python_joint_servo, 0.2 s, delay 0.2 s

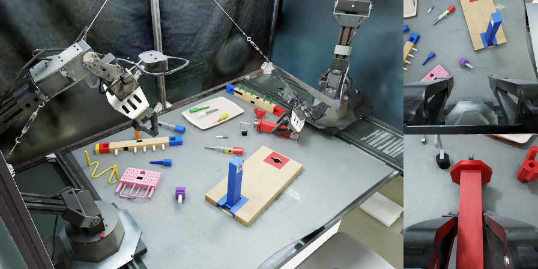R joints 29 0 71 -77 51 157, 59 -246 20, 64 39 -66, 52 -86 0, 24. L joints -4 -52 27 -1 85 0, -10 297 311, -4 -48 -87, -100 9 0, 48. Camera -573 586 755, 63 -49 -60, -62 -79 0
right.servo_j([0.505, 0.006, 1.234, -1.340, 0.897, 2.743])
right.gripper.move(0.024)
left.servo_j([-0.067, -0.900, 0.477, -0.010, 1.483, 0.003])
left.gripper.move(0.048)

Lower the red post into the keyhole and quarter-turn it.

right.servo_j([0.478, -0.259, 1.144, -1.045, 1.037, 2.318])
right.gripper.move(0.000)
left.servo_j([-0.085, -0.885, 0.492, -0.004, 1.481, 0.002])
left.gripper.move(0.049)
